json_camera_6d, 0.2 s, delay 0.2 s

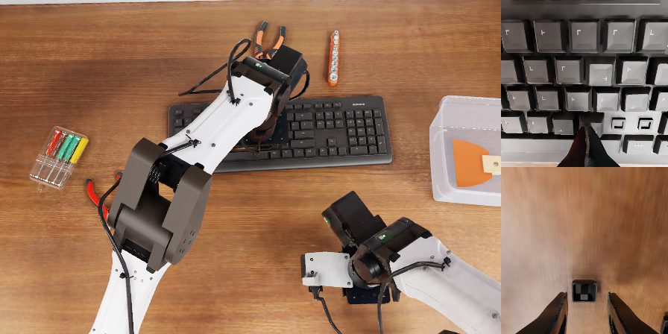R 177 191 863, -1 35 94, -4 -93 35, 27. L 9 -41 943, -4 31 95, 100 -3 5, 0. Camera 897, 1 -36 -93
{"right": {"position": [0.177, 0.191, 0.863], "rotation": [-0.999, 0.034, -0.020, -0.039, -0.935, 0.354], "gripper": 0.027}, "left": {"position": [0.009, -0.041, 0.943], "rotation": [-0.050, -0.950, 0.307, 0.998, -0.035, 0.053], "gripper": 0.000}}

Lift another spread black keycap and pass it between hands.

{"right": {"position": [0.177, 0.196, 0.870], "rotation": [-0.999, 0.040, -0.004, -0.039, -0.924, 0.380], "gripper": 0.027}, "left": {"position": [0.010, -0.040, 0.949], "rotation": [-0.049, -0.948, 0.316, 0.998, -0.034, 0.053], "gripper": 0.000}}
